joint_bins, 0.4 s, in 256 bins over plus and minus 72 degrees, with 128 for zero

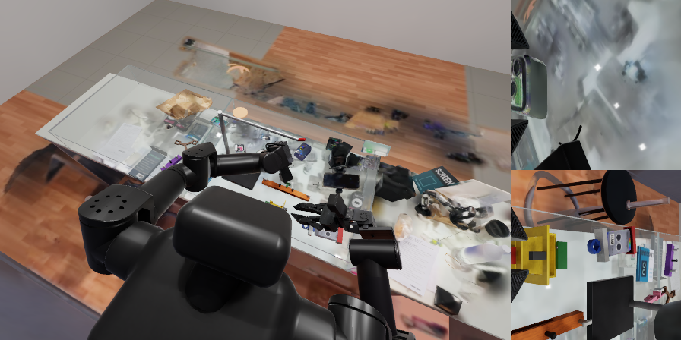R joints 3 -35 7 -120 0 23 78, 338 -94 103, 2 82 -57, 100 -2 0, 26. L joints -61 11 -83 -60 -67 21 -85, 595 155 18, 39 52 -76, -80 60 0, 62. Camera 22 -66 894, 46 21 -86, 41 -91 0

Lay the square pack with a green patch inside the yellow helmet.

128 128 128 128 128 128 128 66 126 128 123 129 132 131 129 104
